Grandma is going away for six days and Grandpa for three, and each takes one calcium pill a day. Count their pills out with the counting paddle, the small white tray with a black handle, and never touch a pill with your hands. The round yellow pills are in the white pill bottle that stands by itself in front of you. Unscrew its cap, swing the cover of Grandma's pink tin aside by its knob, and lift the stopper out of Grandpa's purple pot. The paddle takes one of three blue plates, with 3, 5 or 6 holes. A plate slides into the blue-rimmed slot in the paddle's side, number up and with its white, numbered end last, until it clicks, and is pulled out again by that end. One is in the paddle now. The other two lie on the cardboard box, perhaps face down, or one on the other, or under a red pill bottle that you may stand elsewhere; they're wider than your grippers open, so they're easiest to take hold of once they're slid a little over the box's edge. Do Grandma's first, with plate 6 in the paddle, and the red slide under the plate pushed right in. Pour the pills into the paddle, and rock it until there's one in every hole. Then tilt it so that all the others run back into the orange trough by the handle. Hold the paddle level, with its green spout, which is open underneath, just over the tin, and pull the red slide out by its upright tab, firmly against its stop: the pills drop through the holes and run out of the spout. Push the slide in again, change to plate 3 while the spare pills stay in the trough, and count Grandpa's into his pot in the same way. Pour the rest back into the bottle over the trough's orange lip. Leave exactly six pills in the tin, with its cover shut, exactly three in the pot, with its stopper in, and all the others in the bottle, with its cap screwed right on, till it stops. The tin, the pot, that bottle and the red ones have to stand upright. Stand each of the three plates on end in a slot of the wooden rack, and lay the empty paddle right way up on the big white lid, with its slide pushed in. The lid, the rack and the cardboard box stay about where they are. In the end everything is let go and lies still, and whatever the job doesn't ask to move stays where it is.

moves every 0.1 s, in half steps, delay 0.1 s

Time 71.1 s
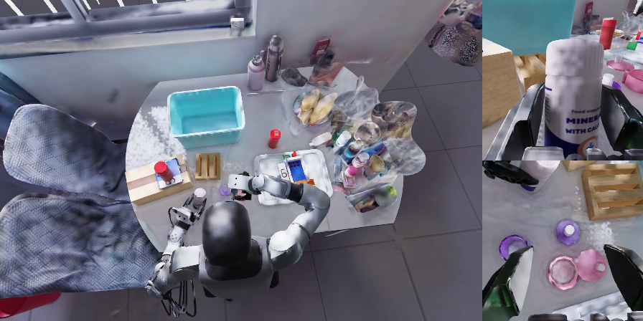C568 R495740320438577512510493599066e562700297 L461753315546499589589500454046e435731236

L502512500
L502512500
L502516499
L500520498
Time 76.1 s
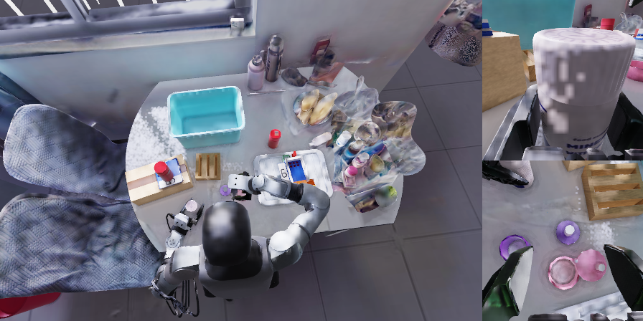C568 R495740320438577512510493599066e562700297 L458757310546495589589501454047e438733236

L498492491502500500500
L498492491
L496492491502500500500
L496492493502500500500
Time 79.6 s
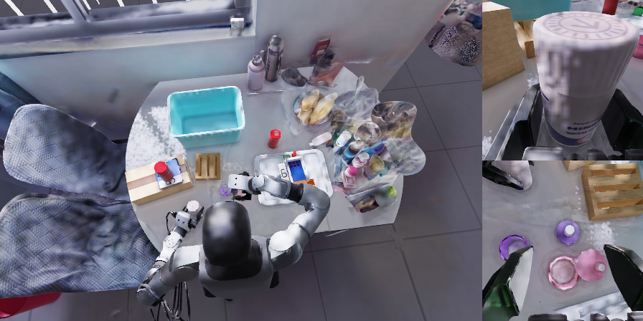C568 R495740320438577512510493599066e562700297 L458760308545521587589500454046e431724232

L503504497498502501460
L503504497
L501504496
L501504496
L501504496
L501504496
L501504496
L501504496
L500504498
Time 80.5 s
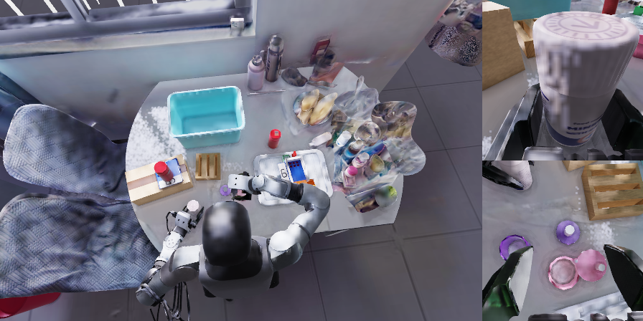C568 R495740320438577512510493599066e562700297 L458760308545521587589500454046e430724232

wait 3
R502496500502496500500 L504492501
R504490501504492499500 L507480504499500504490
R506484501508490500500 L509470506
R508484502509490498500 L509458513505498505490
R508486500509490498500 L509454514507498504490
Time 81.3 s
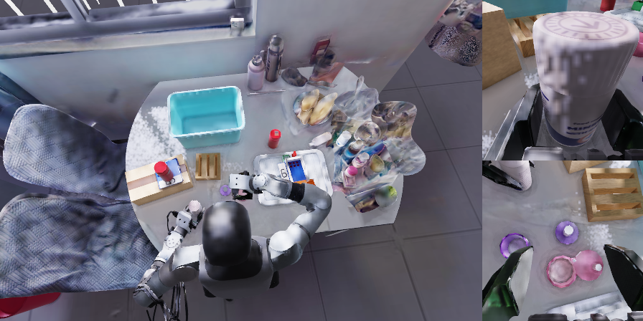C568 R495738320437577511506490599066e563699297 L459759307545525586588501453046e429721232

R506484499509490498500 L509454514507498504490
R506486499509490498500 L509456514507498504490
R504486501509488498500 L516464518508498508490
R505486503511488498500 L521474522510498511490
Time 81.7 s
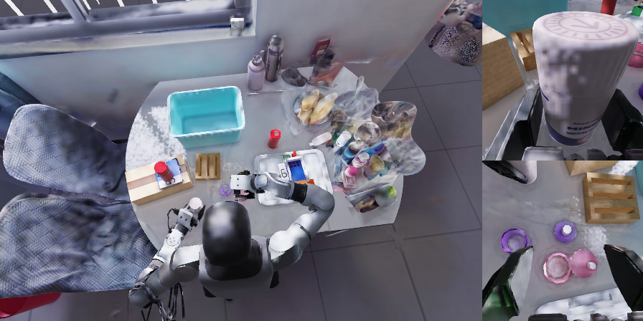C568 R496735319437577511500486599066e564696296 L461753309543526586589505454046e427719232

R505486503511488498500 L527480523509498514490
R508484502511488497500 L530482522509498514490
R506484501511486497500 L530482522509498514490
R505488503509490498500 L524484518508498510490
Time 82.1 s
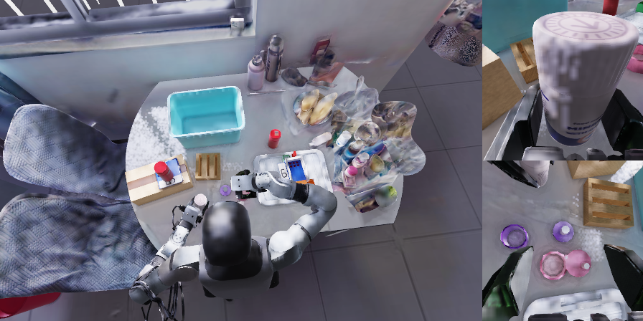C568 R497732319437577510492481598066e565694295 L465751312540527588588515455046e426720234

R503490503509490498500 L525484516508498510490
R503490503509488496500 L527484517509496513490
R505488503512486495500 L533482518511496515490
R505490505512486495500 L533482518512496517490
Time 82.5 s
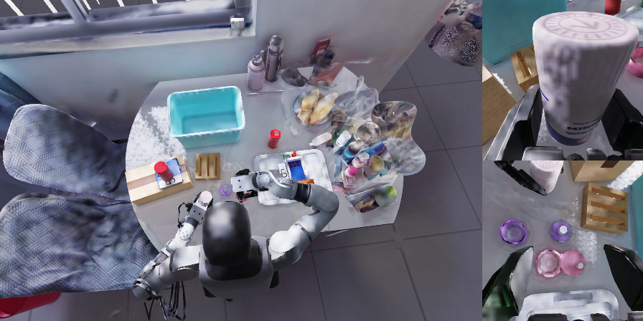C568 R498730319438578509485476596066e566693295 L469750315536527589587524458046e427723237

R507490506509488496500 L529482517511498515490
R505492505509486496500 L529482515511498515490
R505492505512486495500 L529482517511496515490e522532520
R503492505512486495500 L533482518513496515490
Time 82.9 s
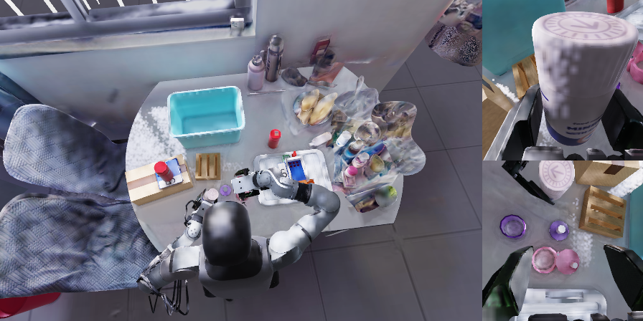C568 R498728319438578508476472593066e566691295 L473749318531527591585535460046e430728241

R503492505512488495500 L531482518512496517490
R503494505510488494500 L527482515511498515490
R503496505510490494500 L528482513509498513490
R503496505509492496500 L525482514510498511490
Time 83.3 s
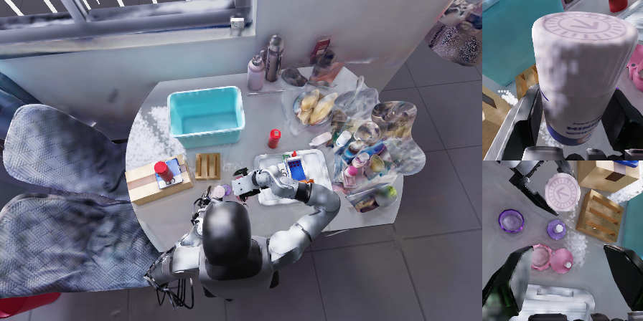C568 R498726319440580507467467589066e566690295 L478747321527526593582545464046e434733245

R501498504509492496500 L525482514510498511490
R501498504509492496500 L523482514508498510490
R501498502509494496500 L522482512508498508490
R500498502507494498500 L520482511508498508490
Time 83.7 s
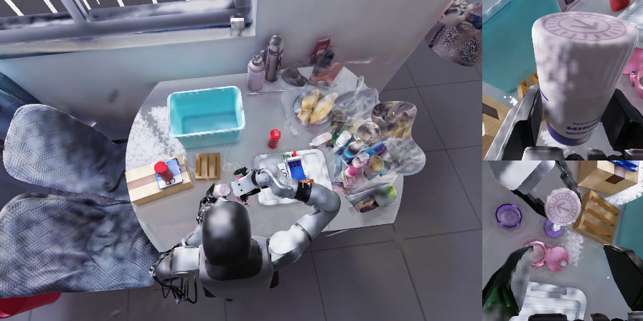C568 R498726320441580508463463585066e566689295 L481746323523525594579552467046e437736250

R500498502507494498500 L518482511509500506490
R501498502505494497500 L516482510507500506490
R501498502505496497500 L514482510507500504490
R501500504 L513482507508500502490
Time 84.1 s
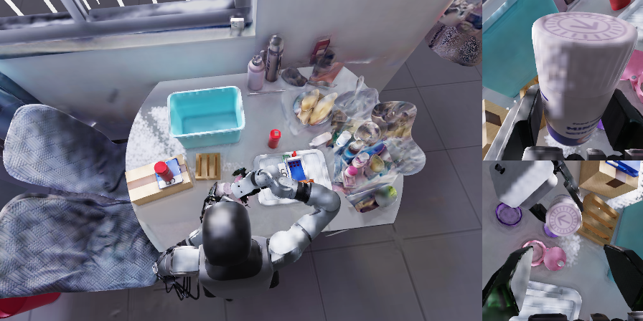C568 R498725319442581508459461582066e565689295 L483746324521525594576557468046e439738253

R500500502507494498500 L511482507509500498490
R498498500511490497500 L507484506507500498490
R497496497514488495500 L507484506507500498490
R497496497515488496500 L507482506507502498490
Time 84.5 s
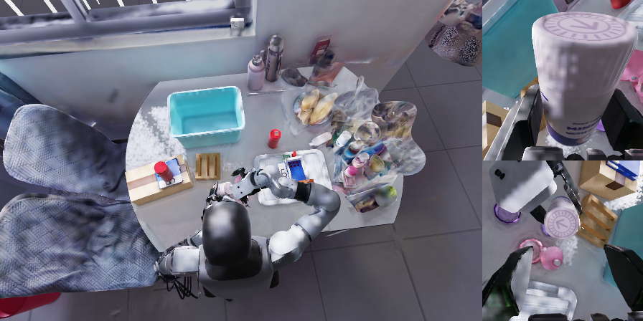C568 R497725319442581509455458579066e565689295 L484746324520525595575558468046e440738254

R498498500512490495500 L507482504507502498490
R499498498511492497500 L507482504507502496490
R499498498509494496500 L507482504505500495490
R499498496511494497500 L507482506505500495490
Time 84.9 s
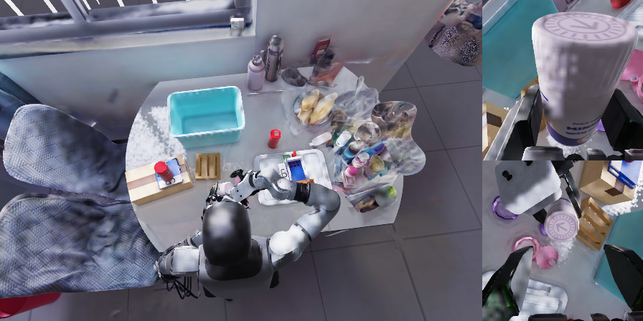C568 R496724318443582511449454573066e565688295 L484746324520525595575558468046e440738254

R497498497511494497500 L505482505507500498490
R497500497511494498500 L505482505507502498490
R498498500511494498500 L507482506507502496490
R498498500511494498500 L507482506507502496490
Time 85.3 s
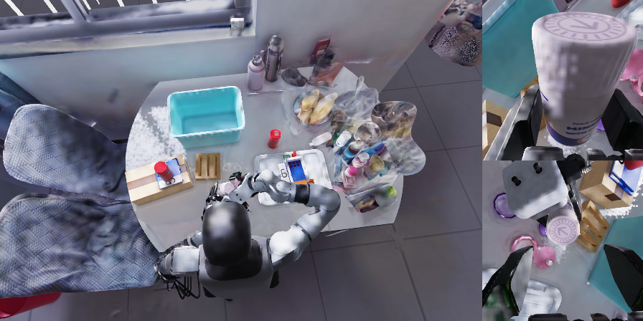C568 R496723316444582513445451568066e565687295 L484746324520525595575558468046e440738254

R500500502509496498500 L507480506507502496490
R500500502 L507482506507500496490
L507482506507500496490
R501502504 L507482506507500496490
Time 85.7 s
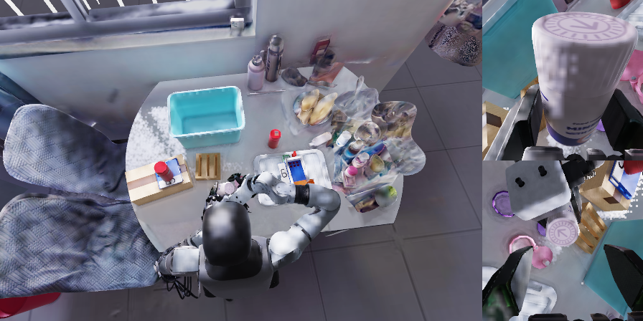C568 R495723316444581514443449564066e565687295 L484746324520525595575558468046e440738254

R501502506 L505484505507502498490
R501502504 L505482503507502498490
R503502505 L505486503
R503502505 L505486503
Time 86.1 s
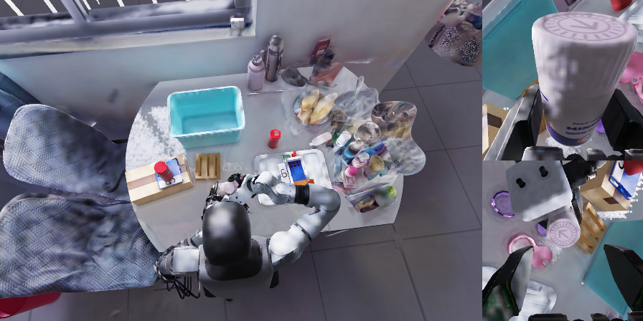C568 R495723316444581515443449564066e565687295 L484745325521524595575558469046e440738254

R501500504 L505488503
R501500504 L505488503
R501502504 L505488503
R501502504 L505488503
R501502504 L503488503
R501502504 L503488503
R501502504 L503488503
R501502504 L505488503
R501502504 L505488503
R501502504 L504490501
L504492501
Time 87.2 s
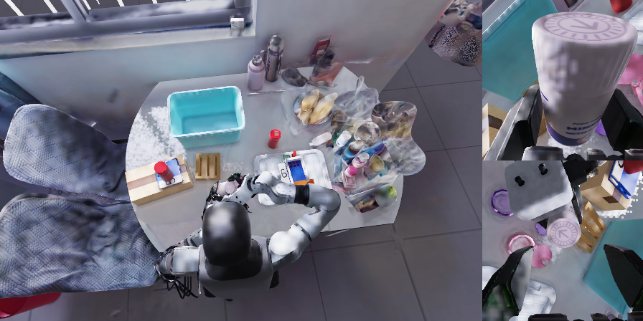C568 R495723316444581515443449564066e565687295 L484745325521523595575558469046e440738254

L504492501
L504494501
L504494501
L502494500
L501494502
L501494502
L501494502
L501494502
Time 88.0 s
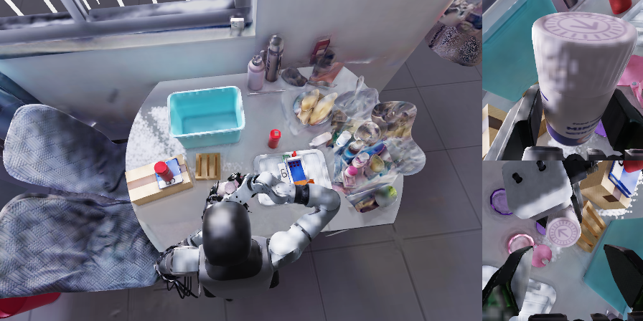C568 R495723316444581515443449564066e565687295 L485744325521522595575558470046e440738254

L501494502
L501494502
L501494502
L501494502
L501494502
L501494502
L501494502
L502496500
L502496500
L502496500
L502496500
L502496500
L502496500
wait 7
R495510503
R490520506498502500500
R488528507
R491524510
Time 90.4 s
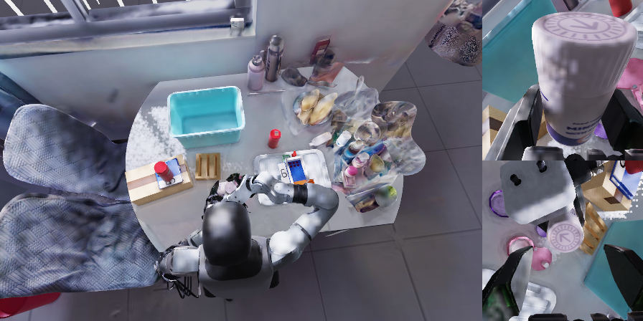C568 R494725317444581514443449564066e564688296 L485744325521522595576558470046e440738255

R491524510498502500500
R491526510
R487528509
R490524508
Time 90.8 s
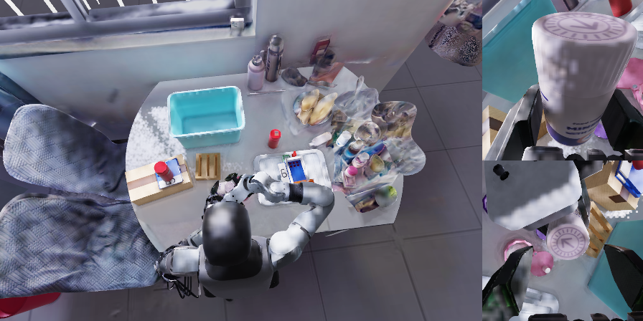C568 R492730318444582514444450566066e562691298 L485744325521522595576558470046e440738255

R488522507
R486524507
R484524506
R486522507
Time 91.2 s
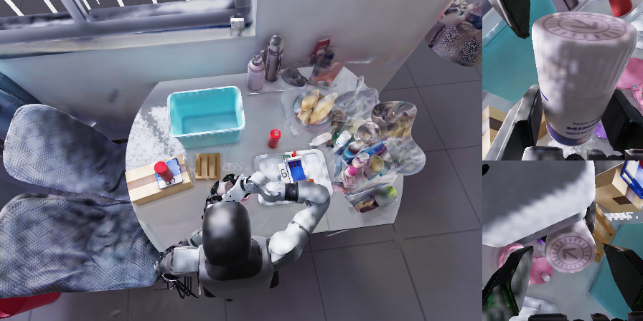C568 R489734319444582513443450566066e559694300 L485744325521522595576558470046e440738255

R492512506500500500460
R497504503500500500460
R500498500500500500460
R500498500502500500460
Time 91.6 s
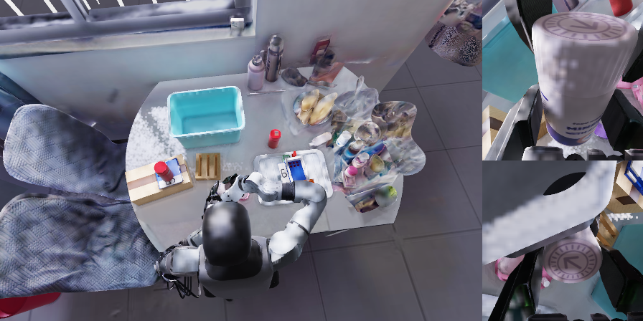C568 R488737320444582513444451566046e558695301 L485744325521522595576558470046e440738255

R500498500502500500460
R500498502502500500460
R501498502520474495490
R501498502540446489490
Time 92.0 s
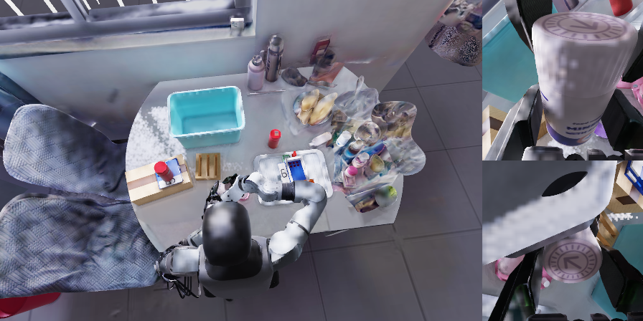C568 R488737320444582513443450565046e558695301 L485744325521522595575558470046e440738255

R502498500553426484490
R502500499556420483490
R502500499556420483490e500496500
R500500498556420483490e498498501
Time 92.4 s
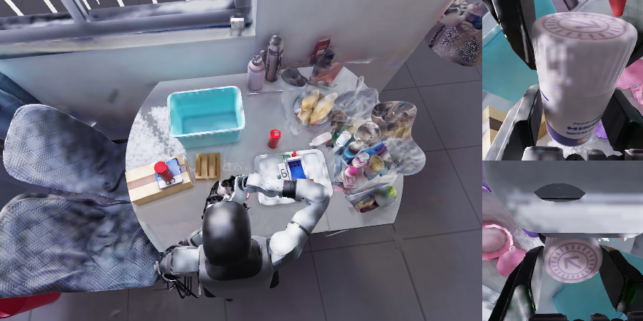C568 R488737320444582514421442521046e559693301 L485744325521522595575558470046e440738255

R500498498555420485490
R502498499556420483490
R505500497554422482490
R504502499554422482490
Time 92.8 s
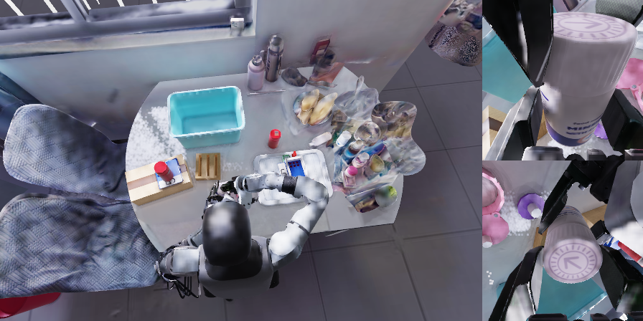C568 R487736319443581514421451463046e558691301 L485744325522522595575558470046e440738255

R504504499534450488490
R506504499516476492490
R513490499505494497490
R519476496
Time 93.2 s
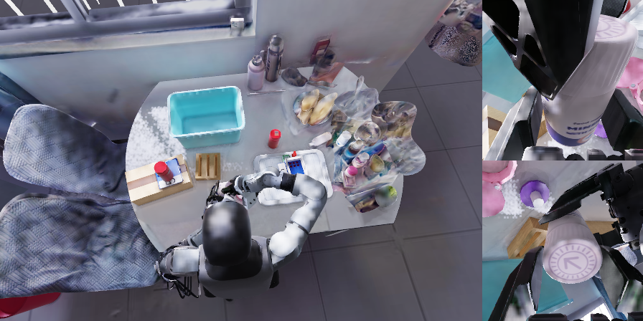C568 R487736319443581513433464435046e557689302 L485744325522522595575558469046e440738255

R526468496
R526466494
R526466494
R526466494
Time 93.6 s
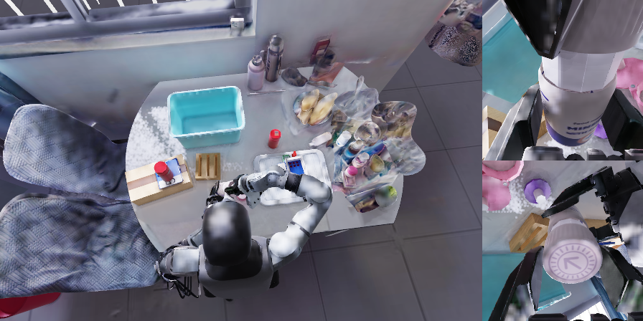C568 R492732319444582515433466434046e559686300 L485744325521522595576558470046e440738255

R509472490
R500482492
R495490495
R497490497
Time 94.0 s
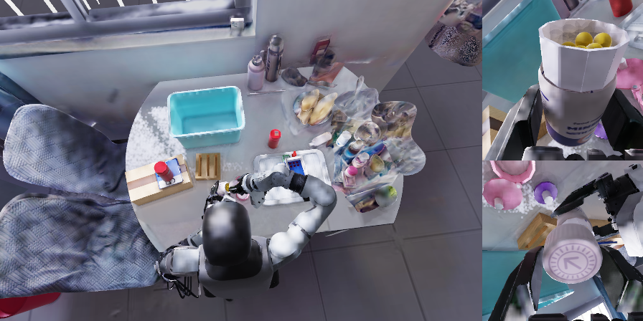C568 R495729318445583515432467434046e561684298 L485744325521522595576558470046e440738255

R497490497
R496490499
R494490499
R495490497
R495490497
R495490497
R496490499
R496490499
R496490499
R496490499
R496490499
R496494499
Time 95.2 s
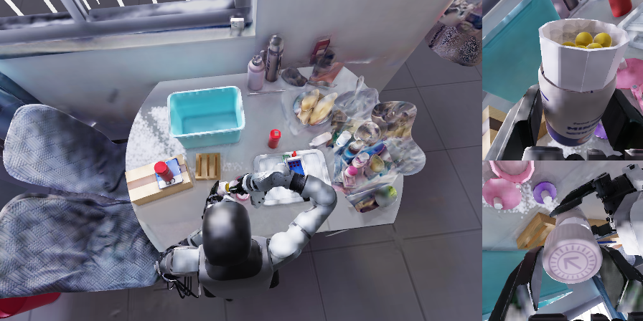C568 R495729318445582515433467434046e562684298 L485744325521522595576558470046e440738255

R496496499
hold
hold
hold
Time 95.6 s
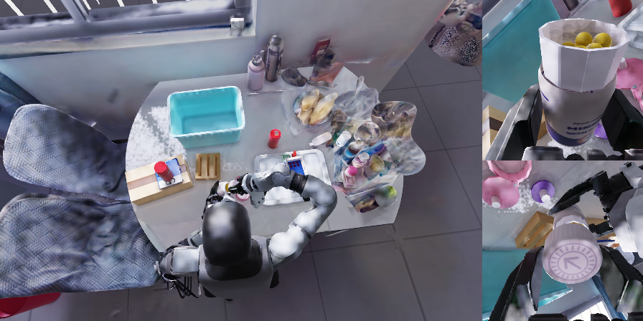C568 R494728318445582514433466434046e561684298 L485744325521522595576558470046e440738254

hold
R507494504498510491490 L488504499497500489490
R517488506496518485490 L476506496493500480490
R523488506492522482490 L474506496490500473490
R531498501489524479490 L476496496489504469490
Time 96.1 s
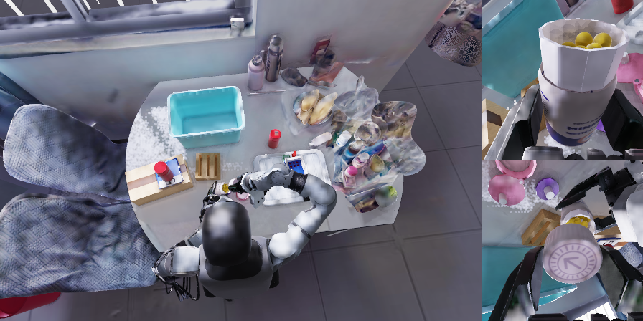C568 R495726319450585518428470438046e561682298 L482745324522524595579553468046e438737251

R533504498488528474490 L474492496490508465490
R526506496488522481490 L480492497493506471490
R523516491488520483490 L488484499496506474490
R522524485487518485490 L490486498494506476490
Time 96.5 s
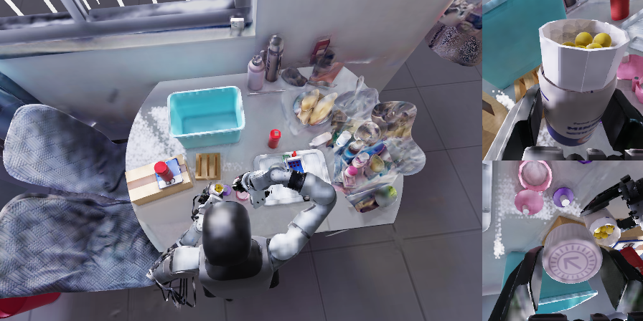C568 R500725319463591519417477450046e559679298 L478745324529525592585538463046e435734246

R523526483486520482490 L487488495492508473490
R518520486489514487490 L490488498495506478490
R516522485490512489490 L494488499496506483490
R516526483492510490490 L497488497496504485490
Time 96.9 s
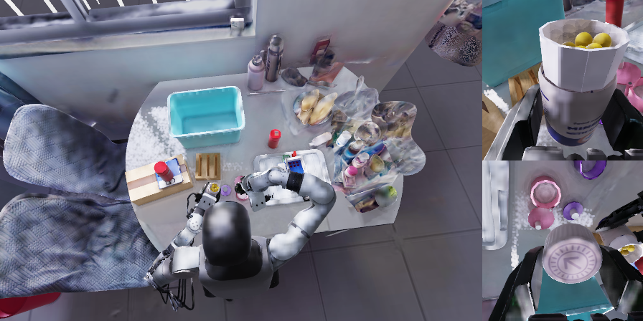C568 R502728317472595517411481459046e559679298 L476743323535524590587526459046e433732244

R517532481490512489490 L497488497494504484490
R519534480490512489490 L497486495494504484490
R517534480488512489490 L497486495494506482490
R515528481490510491490 L497490495496504485490
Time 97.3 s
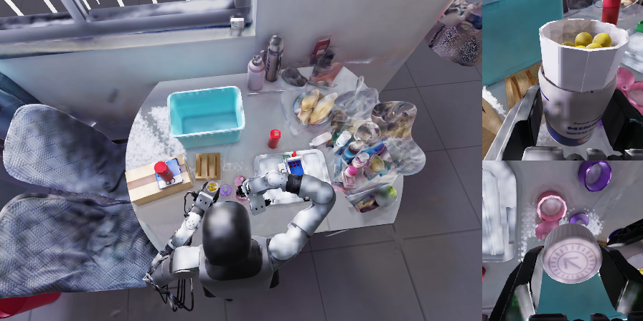C568 R504732314478596514408484466046e559680298 L475742323539525589588518456046e432731243

R516528483492510492490 L499488498497504487490
R517530481492510492490 L499490498495502488490
R519532480492510492490 L501488496495502486490
R519532480492510492490 L501488494495502486490
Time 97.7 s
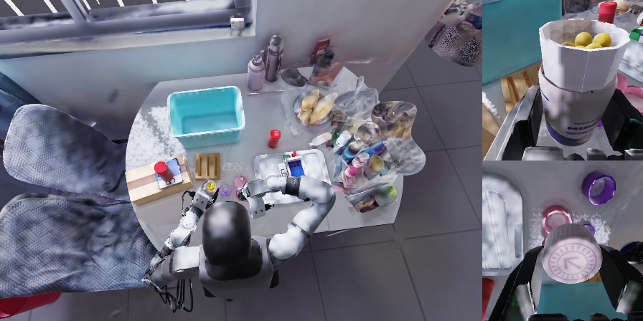C568 R506736311482598511405486472046e559681299 L475740322543523587588511454046e431730242

R517534480494508492490 L501488494495502486490
R519534482494508490490 L501488496495502486490
R519534482494508490490 L503488497493502486490e489488503
R514526485496506493490e504522501 L501492496495502488490e487488503
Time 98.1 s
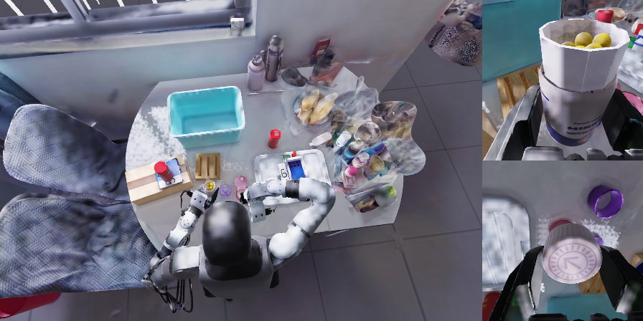C568 R508741308486599507403488478046e560683299 L475738322545523586588505453046e431730242

R516526485496506493490e506522499 L501494496498502493490
R514524487497506495490 L502494499499500494490
R516524485499508494490
R517528481498508493490
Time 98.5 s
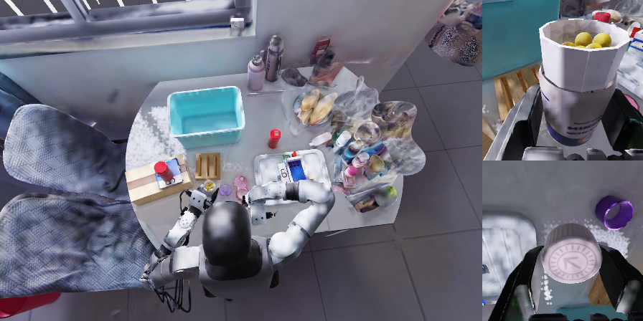C568 R511745305490599505402490483046e561686299 L475737322546523586588502452046e430729243

R519532480496508493490
R519532480496508493490
R519532480496508493490
R517528481496506493490
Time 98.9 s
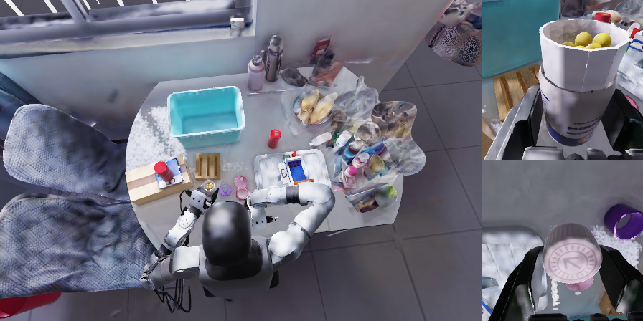C568 R513749303493600503401493489046e561689298 L475737322546523586588501452046e430729243

R519528482495506495490 Le491492504
R519530480495506495490 Le491490504
R520532478495506495490
R519530480498506493490
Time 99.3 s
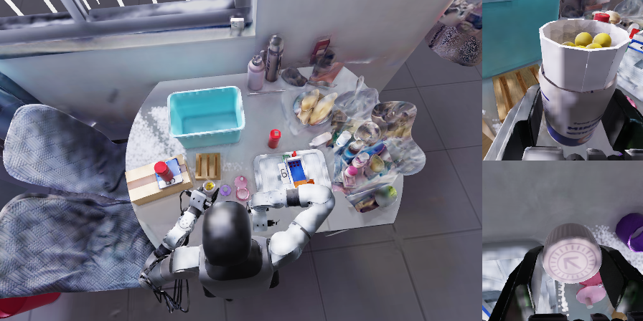C568 R516754300496600501400496494046e562691298 L475737321547522586588500452046e429728243

R517528481497506495490
R515526481497506495490
R514524483497504495490
R513522482497502497490
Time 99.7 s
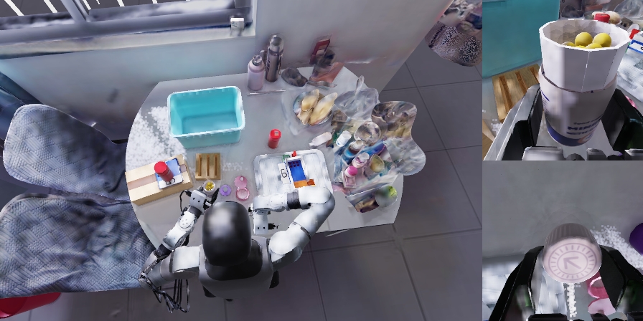C568 R518758298499600500400499500046e563694297 L475737321546522586588500452046e429728243

R512516486
R507516487
R507518489499500498490
R507520489 Le491490504
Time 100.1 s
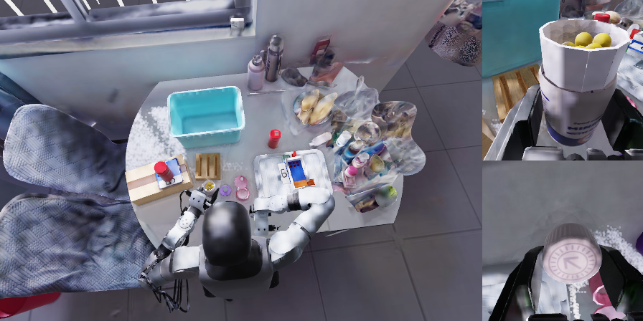C568 R519760297499600499400499501046e563695297 L475737322546522586588500452046e428727243

R507518489 Le490490506
R507518489
R507518489
R507516489497500497490
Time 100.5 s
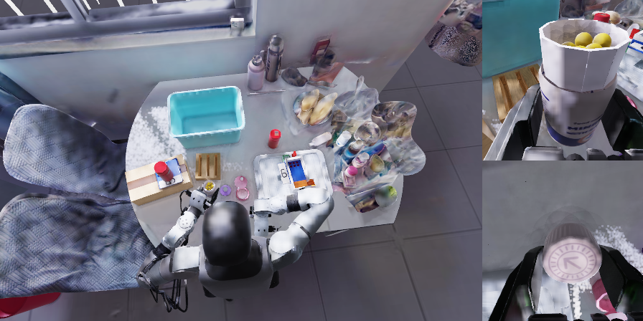C568 R519762297500600499400500502046e563696297 L475737321546522586588500452046e427726244

R507514489
R505514489
R505514489
R504516491e504516493
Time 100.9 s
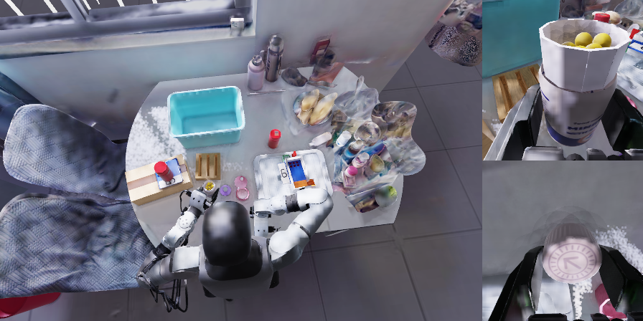C568 R520764297501600499400501503046e563698297 L475737322546522586588500452046e427726244

R504516491e504516493
R501512494
R501510496 Le493492504
R502512492 Le490490506
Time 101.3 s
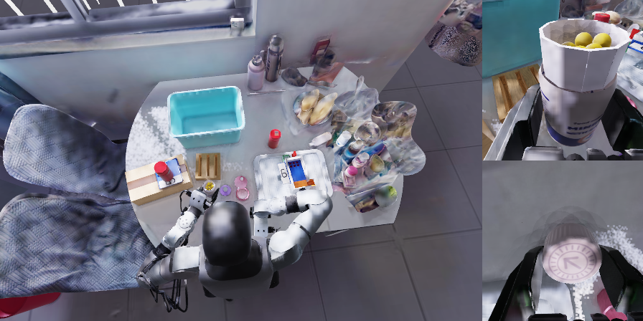C568 R520765297500600499400500504046e563700297 L475737322546522586588500452046e427726244

R504514493
R504512491
R505508489498496500516
R503506486498496500516
